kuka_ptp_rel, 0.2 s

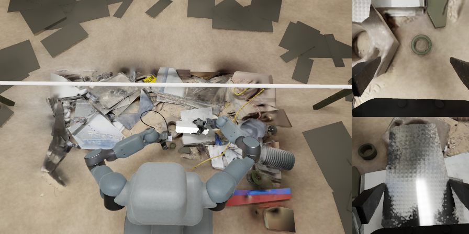R joints -10 48 -69 55 39 18 -44, 462 -167 108, 5 69 -72, 100 -8 0, 97. L joints 33 -52 40 -95 -1 42 40, 342 22 122, 5 -36 -93, -100 -5 -4, 101. Camera 62 -46 1572, 32 1 -95, 1 -100 -1

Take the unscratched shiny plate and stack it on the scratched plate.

R: PTP_REL {A1 -0.88, A2 -2.20, A3 0.75, A4 0.02, A5 1.51, A6 -0.52, A7 1.71}
R: GRIP(55.8)
L: PTP_REL {A1 -2.12, A2 -1.33, A3 2.75, A4 0.47, A5 2.65, A6 0.28, A7 3.03}
L: GRIP(101.4)
